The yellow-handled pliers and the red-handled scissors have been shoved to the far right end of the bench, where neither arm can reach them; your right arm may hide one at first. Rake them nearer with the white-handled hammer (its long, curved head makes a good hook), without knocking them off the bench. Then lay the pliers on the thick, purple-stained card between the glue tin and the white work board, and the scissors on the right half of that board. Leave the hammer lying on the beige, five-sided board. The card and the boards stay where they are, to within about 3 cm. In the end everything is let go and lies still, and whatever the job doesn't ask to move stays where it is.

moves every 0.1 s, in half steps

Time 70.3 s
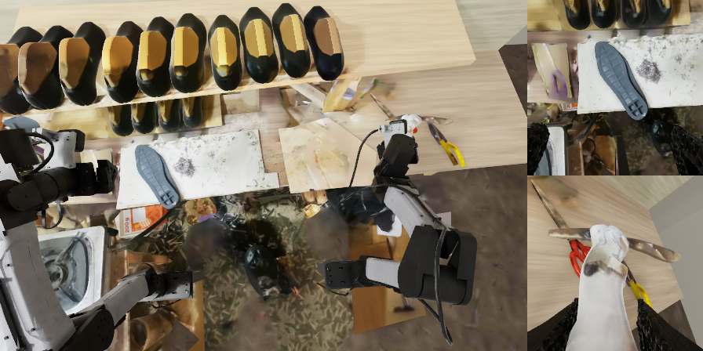C573 R611689338559542569572434479042 L404644297497587549600500506094

R504494493
R504496493
R504496493
R504496493
R504496493
R504496493
R504496493
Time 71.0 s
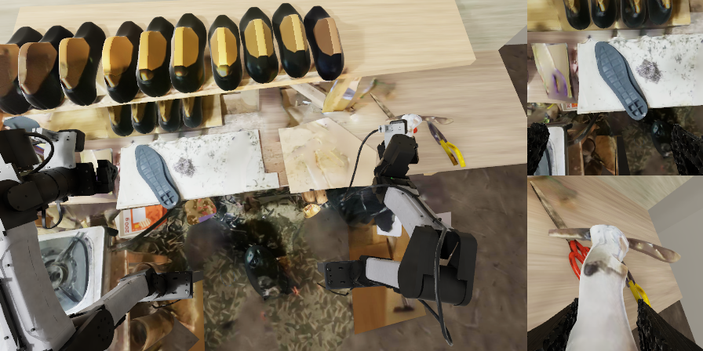C573 R611689338560541569571433478042 L404644297497587549600500506094

R504498493
R504498495
R503500497
R503500497
R503500497
R503500497
R503500497
R503500497
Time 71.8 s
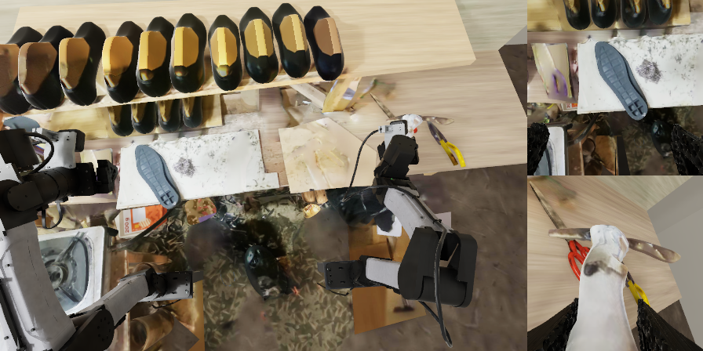C573 R611689337560541569571433478042 L404644297497587549600500506094

R503500497
hold
hold
hold
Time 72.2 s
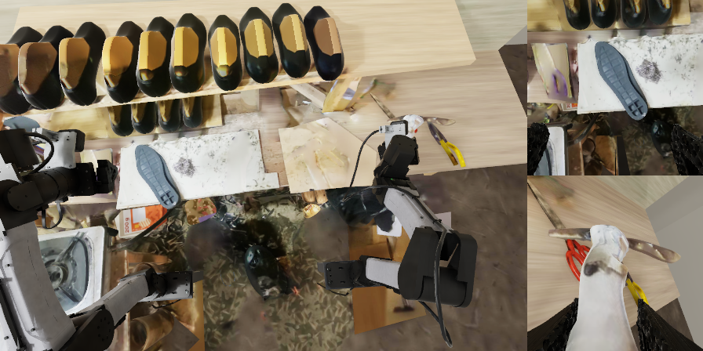C573 R612689337561541568570433477042 L404644297497587549600500506094

hold
hold
R482502499501498498490
R464504496503496497490
R440506491504494493490
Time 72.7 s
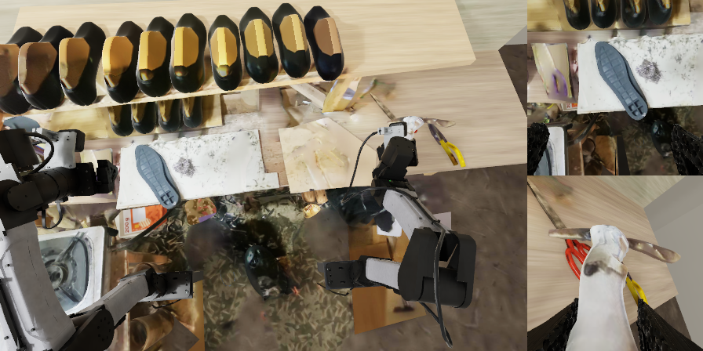C573 R610689336562540568569432477042 L404644297497587549600500506094

R415508493505490491490
R408506495507490491490
R411504492508492492490
R418502489509496490490
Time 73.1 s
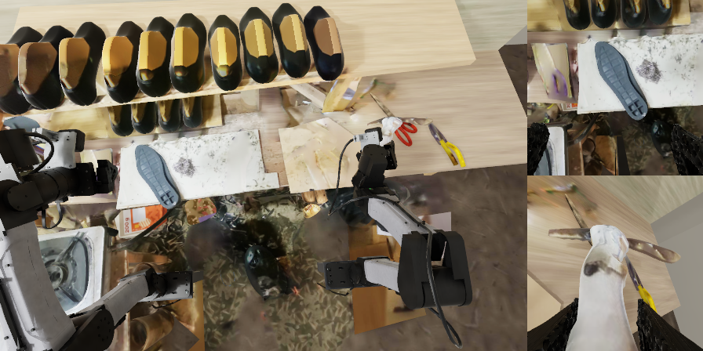C573 R594691335557536574567428483042 L404644297497587549600500506094

R423504485509500490490
R421506484509500490490
R422514482507500490490
R424524481503502488490
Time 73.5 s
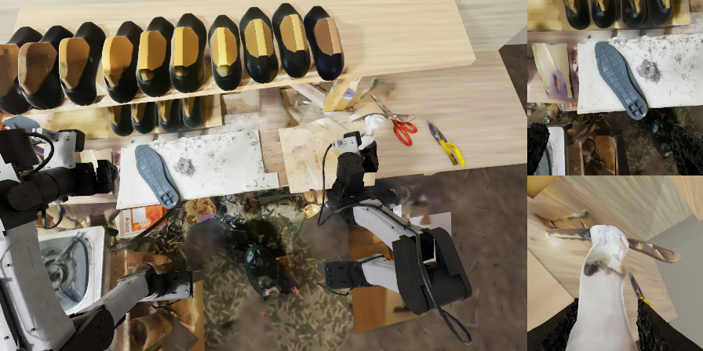C573 R579688334554526580564426481042 L404644297497587549600500506094

R424536481500502485490
R425546479496502484490
R429546478495500482490
R429550478496500486490
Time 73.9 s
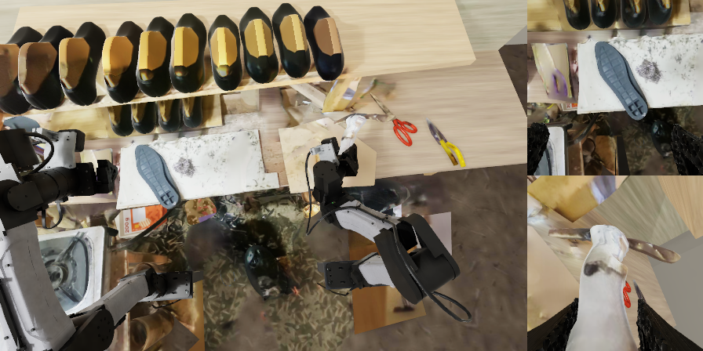C573 R565690332551520584561423481042 L404644297497587549600500506094

R431552480497500489490
R448550485494502490490
R453560491496502499490
R455568496498502508490
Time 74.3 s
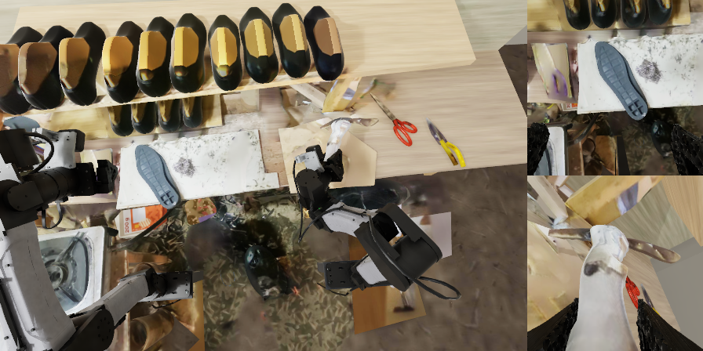C573 R556694330548518586562423482042 L404644297497587549600500506094

R455582498499502518490
R457594496497498526490
R471592494497498534490
R479590494497498539490
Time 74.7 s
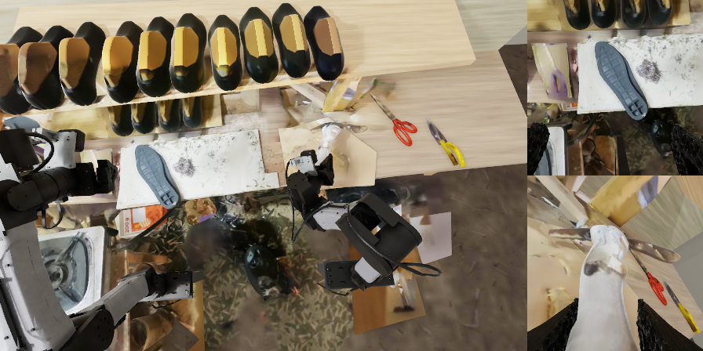C573 R550702329544522587573435479042 L404644297497587549600500506094

R484588491496498545490
R490592485491498545490
R495596480488500544490
R503602474486500544490
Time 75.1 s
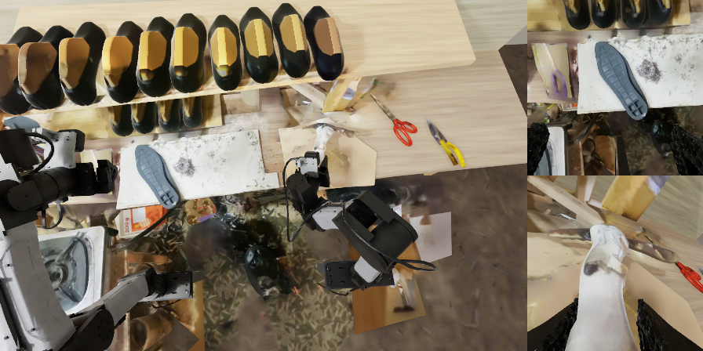C573 R547706330537526589587456477042 L404644297497587549600500506094

R509608469481500530490
R513610468479500521490
R516606471480502511490
R518598472482502503490
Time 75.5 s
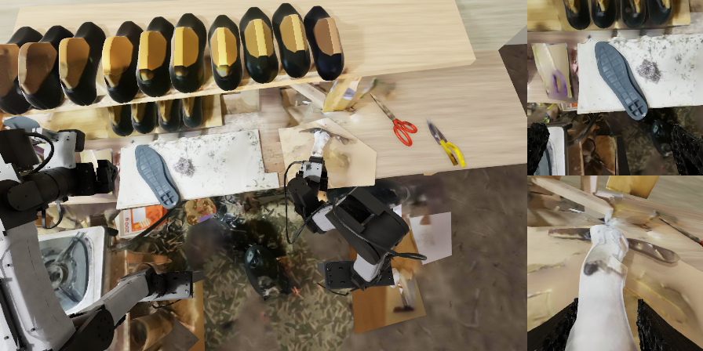C573 R546713329531531590594476476042 L404644297497587549600500506094

R519598470476500495490
R521600469472498490490
R522598467467496484490
R522596465466496482490
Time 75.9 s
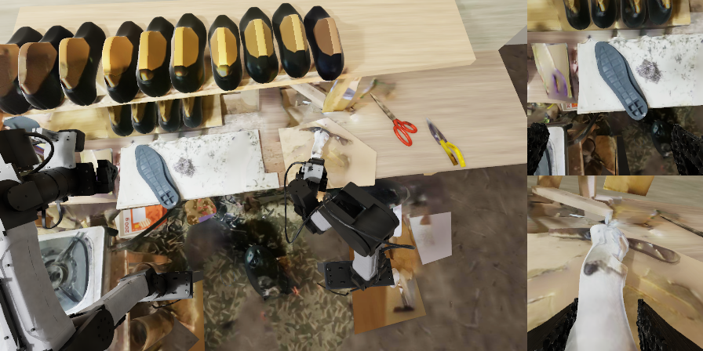C573 R546715329531529591595483473042 L404644297497587549600500506094

R523596463462494479514
R523596463463494477512
R523598461461494477533
R527606458458494473522
